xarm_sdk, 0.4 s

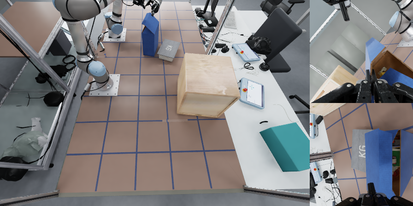R 371 137 416, 55 -14 -82, -79 21 -57, 0. L 440 216 311, -25 -97 0, -62 16 -77, 4. Camera 421 -1124 993, 3 49 -87, 100 -3 2
right.set_servo_cartesian([370.7, 136.8, 415.9, -145.1, 0.0, -104.5])
right.set_gripper_position(0)
left.set_servo_cartesian([440.1, 215.8, 311.1, -90.0, -39.9, 165.6])
left.set_gripper_position(38)

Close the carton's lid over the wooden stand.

right.set_servo_cartesian([372.3, 135.3, 385.5, -145.1, -0.1, -104.4])
left.set_servo_cartesian([440.2, 215.7, 311.0, -90.0, -39.9, 165.7])
left.set_gripper_position(0)
